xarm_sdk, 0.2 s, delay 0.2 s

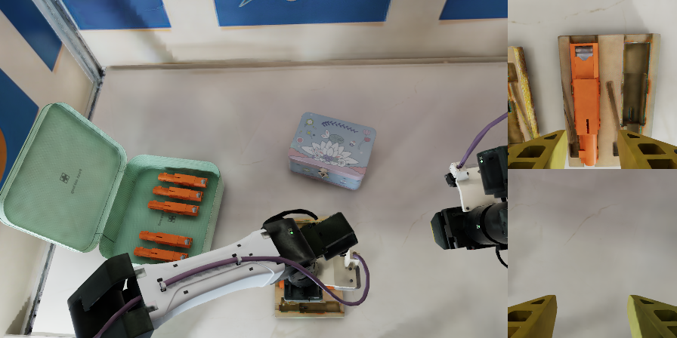R 247 -270 168, 27 6 -96, 19 -98 -1, 45. L 166 -16 68, -2 -17 -99, -100 -2 2, 32. Camera 11 7 856, 45 11 -89, 5 -99 -10
right.set_servo_cartesian([246.7, -270.1, 168.2, -179.4, -16.2, 11.0])
right.set_gripper_position(413)
left.set_servo_cartesian([166.2, -16.4, 68.4, 178.8, -9.6, -88.4])
left.set_gripper_position(297)

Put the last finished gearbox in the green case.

right.set_servo_cartesian([246.7, -270.1, 168.1, -179.4, -16.3, 11.0])
right.set_gripper_position(412)
left.set_servo_cartesian([167.7, -20.3, 64.9, 179.8, -10.7, -88.0])
left.set_gripper_position(306)
